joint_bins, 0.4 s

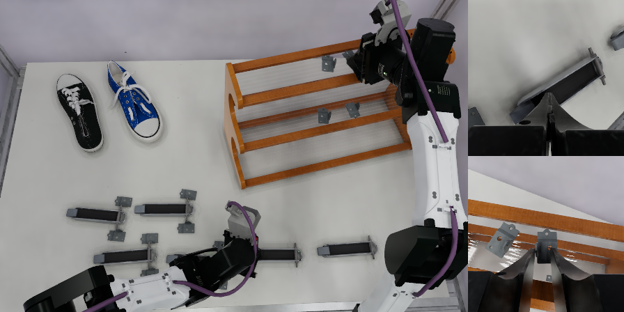R joints -8 111 118 -34 -27 -14, 544 -306 312, 84 35 -42, 38 -92 0, 21. L joints -66 105 48 20 -13 -40, 198 -101 34, 52 -62 -58, -46 -78 42, 0. Camera 7 2 1003, 41 -5 -91, -4 -100 4

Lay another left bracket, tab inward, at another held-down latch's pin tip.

128 128 128 128 128 128 59 127 128 129 126 126 126 0
